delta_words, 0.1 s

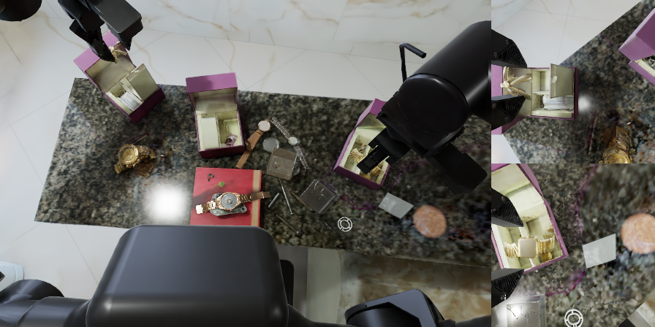R 274 651 213, 8 99 7, -75 10 -65, 53. L -284 576 436, -7 100 6, -67 0 -74, 34. Camera 761, -1 96 29, 100 1 0

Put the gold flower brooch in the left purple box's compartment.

R right 1 down 3 away 1 tipaway 0 close 4 L left 1 down 5 close 5
